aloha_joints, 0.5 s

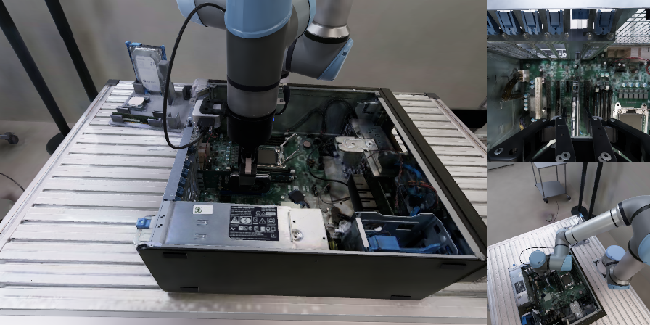R joints 61 -88 127 -130 -89 -117, 440 -84 82, 1 1 -100, -100 3 -1, 30. Camera 767 -107 468, -69 3 -72, 0 100 4
[1.066, -1.531, 2.213, -2.262, -1.547, -2.049, 0.35]

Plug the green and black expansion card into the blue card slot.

[1.134, -1.651, 2.101, -2.030, -1.547, -1.981, 0.34]
